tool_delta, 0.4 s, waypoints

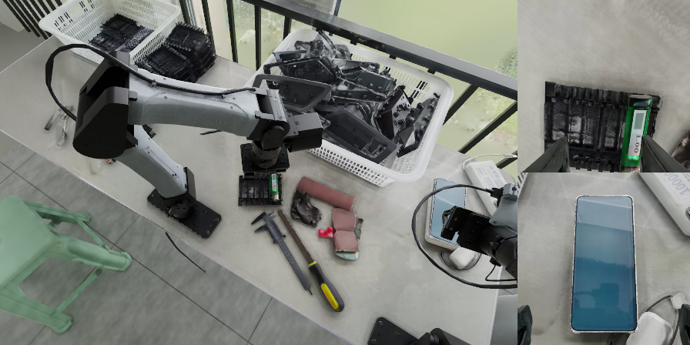R 438 569 182, 21 77 60, 94 1 -34, 95. L 5 610 337, -5 98 20, 99 2 13, 46. Camera 695, -1 88 47, 100 1 0

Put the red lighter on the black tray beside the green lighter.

R503503490500496500501 L542459495500500493501
